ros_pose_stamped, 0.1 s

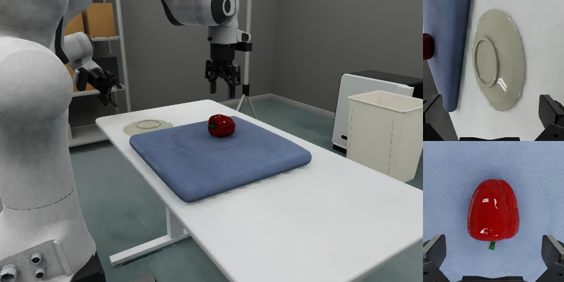R 543 35 186, -1 0 -100, 10 -99 0, 85. L 336 498 96, 37 -78 -50, -21 45 -87, 85. Camera 8 -799 436, 47 79 -38, 86 -51 0
right_pose: {position: {x: 0.5433, y: 0.0354, z: 0.1863}, orientation: {x: -0.999, y: -0.052, z: 0.005, w: 0.001}}
right_gripper: {position: 0.0846}
left_pose: {position: {x: 0.3363, y: 0.4978, z: 0.0963}, orientation: {x: -0.188, y: 0.845, z: -0.488, w: 0.111}}
left_gripper: {position: 0.0848}

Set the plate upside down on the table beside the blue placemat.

right_pose: {position: {x: 0.5430, y: 0.0356, z: 0.1865}, orientation: {x: -0.999, y: -0.052, z: 0.005, w: 0.001}}
right_gripper: {position: 0.0850}
left_pose: {position: {x: 0.3319, y: 0.5054, z: 0.1077}, orientation: {x: -0.188, y: 0.846, z: -0.487, w: 0.107}}
left_gripper: {position: 0.0850}
